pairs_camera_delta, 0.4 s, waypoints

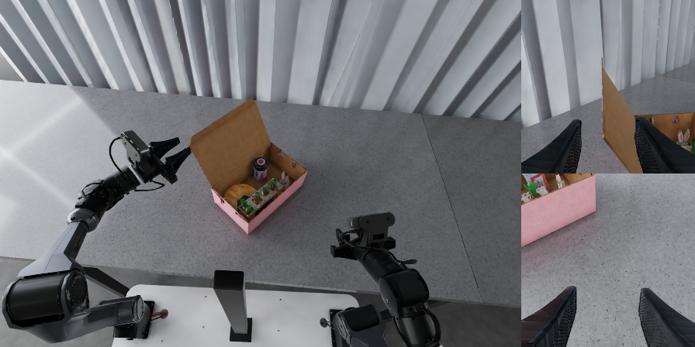R 219 146 706, -15 -25 96, 99 -12 12, 46. L -211 -69 749, 71 -57 42, 70 62 -35, 41. Camera 834, 3 -56 -83

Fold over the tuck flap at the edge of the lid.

R: grip=-1 | L: position x=+25 y=-29 z=+22 rotation rx=-0.1 ry=-0.1 rz=-1.1 grip=-1
